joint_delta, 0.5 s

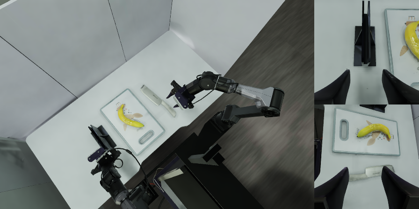R joints 28 72 -57 26 52 -81, 236 -101 253, 27 55 -79, 94 1 33, 49. L joints 5 60 -29 -7 28 12, 255 306 157, 56 -1 -83, 0 -100 0, 50. Camera 75 134 1095, 22 -19 -96, -64 -77 0

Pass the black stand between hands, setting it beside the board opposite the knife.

R500500500500500500501 L501490492502517497500
